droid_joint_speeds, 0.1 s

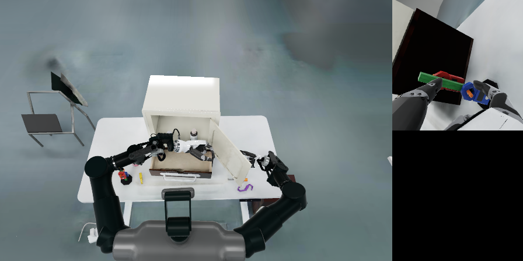R joints 70 -49 -7 62 36 -8 -31, 515 -316 117, 55 77 -31, 21 -49 -85, 41, tips 10 107 204, 8 174 212, -5 121 139, -23 127 137, -41 133 146. L joints -95 24 -17 -86 1 -13 26, 322 -121 396, -57 -79 -20, 81 -52 -25, 16, tips 4 114 199, 6 160 203, 14 120 137, 31 123 129, 49 129 136. Camera -140 -47 1267, 57 0 -82, 2 -100 1

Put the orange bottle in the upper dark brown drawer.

[0.00, 0.00, 0.00, 0.00, 0.00, 0.00, 0.00, 0.53, 0.000, 0.000, 0.000, 0.000, 0.000, 0.000, 0.000, 0.000, 0.000, 0.000, 0.000, 0.000, 0.000, 0.000, 0.000, -0.10, 0.08, -0.03, 0.05, 0.71, -0.43, 0.01, 0.85, 0.000, 0.000, 0.000, 0.000, 0.000, 0.000, 0.000, 0.000, 0.000, 0.000, 0.000, 0.000, 0.000, 0.000, 0.000]
